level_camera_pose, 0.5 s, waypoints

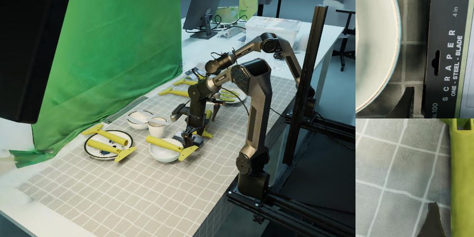R 126 725 1213, -13 86 -50, -96 1 26, 52. L 63 709 1028, -5 99 12, 51 -7 86, 84. Camera 746, 0 52 86, 100 0 0
R532681553487586450404501526052 L516677507495599512551493586084

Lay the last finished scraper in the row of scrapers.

R532682553487586450404501526052 L516678507495599512551492585081
